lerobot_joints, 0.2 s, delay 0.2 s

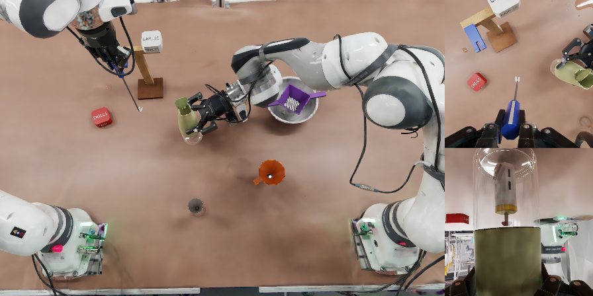R joints 28 45 22 -101 91 127 35, 333 140 136, -38 89 -23, -92 -40 0, 68. L joints -24 -19 -9 -122 -2 103 -9, 382 287 395, -1 3 -100, -38 -92 -2, 18. Camera -82 9 1055, 33 0 -94, -1 -100 -1
{"right_j1.pos": 28.0, "right_j2.pos": 44.9, "right_j3.pos": 22.5, "right_j4.pos": -101.0, "right_j5.pos": 90.6, "right_j6.pos": 126.5, "right_j7.pos": 34.5, "right_grip.pos": 80, "left_j1.pos": -24.3, "left_j2.pos": -18.6, "left_j3.pos": -8.6, "left_j4.pos": -122.3, "left_j5.pos": -1.7, "left_j6.pos": 103.2, "left_j7.pos": -8.8, "left_grip.pos": 21}

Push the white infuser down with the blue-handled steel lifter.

{"right_j1.pos": 28.0, "right_j2.pos": 44.9, "right_j3.pos": 22.5, "right_j4.pos": -101.0, "right_j5.pos": 90.6, "right_j6.pos": 126.5, "right_j7.pos": 34.5, "right_grip.pos": 33, "left_j1.pos": -20.2, "left_j2.pos": -19.1, "left_j3.pos": -6.9, "left_j4.pos": -132.2, "left_j5.pos": -2.1, "left_j6.pos": 114.2, "left_j7.pos": -17.0, "left_grip.pos": 0}
